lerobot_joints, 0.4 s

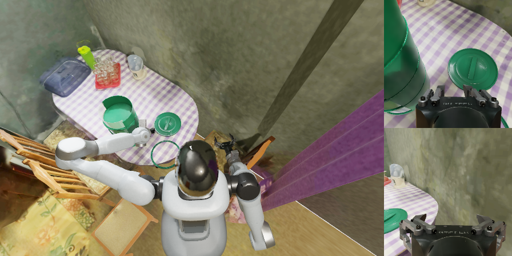R joints -106 73 32 129 14 -14 -2, 415 -216 226, 95 16 -27, 16 -99 -3, 102. L joints -58 -26 124 -123 -127 5 -42, 484 275 221, 58 -1 -81, -2 -100 0, 39. Camera -190 29 1470, 47 -3 -88, -5 -100 1
{"right_j1.pos": -106.3, "right_j2.pos": 72.7, "right_j3.pos": 31.6, "right_j4.pos": 128.6, "right_j5.pos": 14.4, "right_j6.pos": -14.2, "right_j7.pos": -1.7, "right_grip.pos": 100, "left_j1.pos": -57.9, "left_j2.pos": -25.7, "left_j3.pos": 124.0, "left_j4.pos": -122.9, "left_j5.pos": -126.9, "left_j6.pos": 5.3, "left_j7.pos": -42.1, "left_grip.pos": 38}

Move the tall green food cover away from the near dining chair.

{"right_j1.pos": -106.3, "right_j2.pos": 72.7, "right_j3.pos": 31.6, "right_j4.pos": 128.6, "right_j5.pos": 14.4, "right_j6.pos": -14.2, "right_j7.pos": -1.7, "right_grip.pos": 100, "left_j1.pos": -63.3, "left_j2.pos": -27.4, "left_j3.pos": 111.9, "left_j4.pos": -124.1, "left_j5.pos": -143.4, "left_j6.pos": 1.1, "left_j7.pos": -60.9, "left_grip.pos": 40}
